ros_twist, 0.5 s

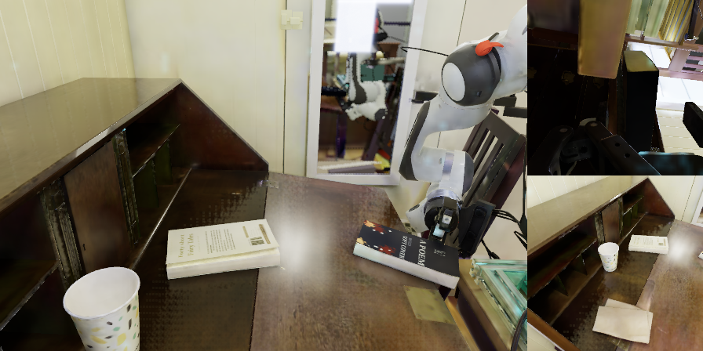R 123 -312 -35, 37 93 6, -14 -1 99, 71. Camera 443 396 428, 7 -91 -41, -100 -8 0

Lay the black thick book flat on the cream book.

twist: {linear: {x: 0.025, y: 0.063, z: 0.005}, angular: {x: 0.00, y: 0.00, z: 0.00}}
gripper: {position: 0.066}
